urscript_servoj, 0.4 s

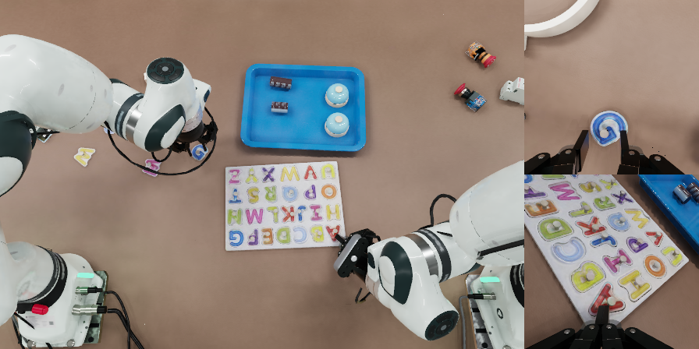R joints 74 14 12 -156 -113 139 133, 107 -140 22, 59 35 -73, 77 -53 37, 0. L joints -64 16 20 -145 -14 159 -53, 345 231 35, -1 0 -100, 38 -93 0, 36. Camera -110 23 1043, 35 3 -93, 1 -100 -3
servoj([1.2956, 0.2515, 0.2147, -2.7279, -1.9738, 2.4195, 2.3154]) # right
rq_move(254) # right
servoj([-1.1205, 0.2782, 0.3547, -2.5258, -0.2436, 2.7811, -0.9287]) # left
rq_move(152) # left

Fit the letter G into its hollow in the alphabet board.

servoj([1.2980, 0.2899, 0.2170, -2.7205, -2.0009, 2.4099, 2.3552]) # right
rq_move(255) # right
servoj([-1.1114, 0.3029, 0.3350, -2.5292, -0.2659, 2.8075, -0.9140]) # left
